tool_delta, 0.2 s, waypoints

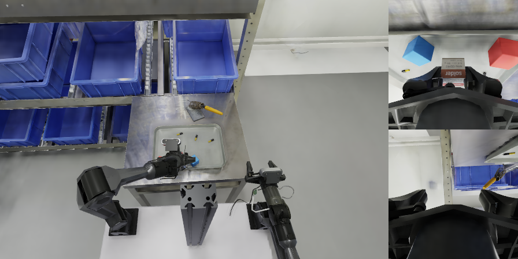R 295 836 367, -7 27 96, -100 -5 -6, 79. L -58 879 421, 9 82 57, -100 9 3, 30. Camera 942, 1 84 55, 100 -1 0

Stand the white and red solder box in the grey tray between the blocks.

L511512522491500507493
